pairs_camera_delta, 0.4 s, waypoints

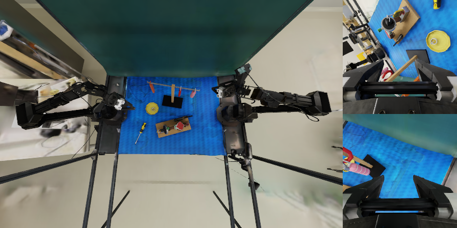R 277 -166 579, -46 -40 79, 86 -42 29, 61. L -229 -42 552, 68 38 62, -53 -33 78, 61. Camera 802, 0 -20 -98

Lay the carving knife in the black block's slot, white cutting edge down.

R: position x=-1 y=-1 z=-1 rotation rx=+0.0 ry=-0.1 rz=+0.0 grip=+1 | L: position x=+2 y=+1 z=-1 rotation rx=-0.3 ry=+0.0 rz=+0.0 grip=+1
